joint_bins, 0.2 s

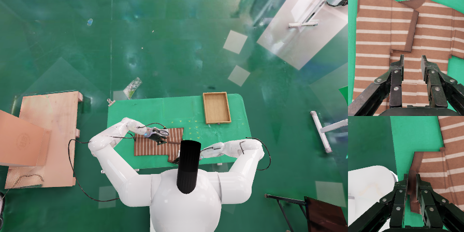R joints 81 -53 -114 81 -43 -18 3, 169 24 22, -11 69 -72, 96 -11 -25, 13. L joints -100 49 93 -78 78 55 -31, 328 99 93, -4 -47 -88, -99 -8 8, 26. Camera 30 54 1437, 35 -2 -94, -3 -100 1

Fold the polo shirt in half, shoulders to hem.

129 127 127 128 128 127 129 0 126 125 126 131 124 133 135 70
